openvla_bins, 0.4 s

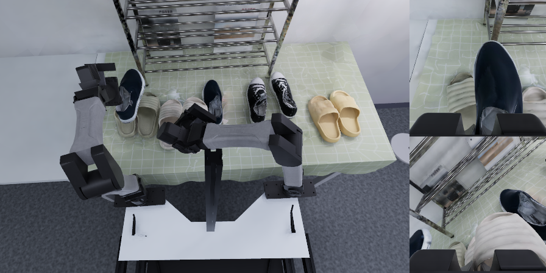R -84 -80 842, 2 -72 69, 78 45 44, 9. L -343 -145 865, -1 -34 94, 100 -4 -1, 7. Camera 879, -1 -45 -89

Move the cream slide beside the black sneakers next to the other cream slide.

121 141 158 136 121 126 0 128 128 128 128 128 128 0
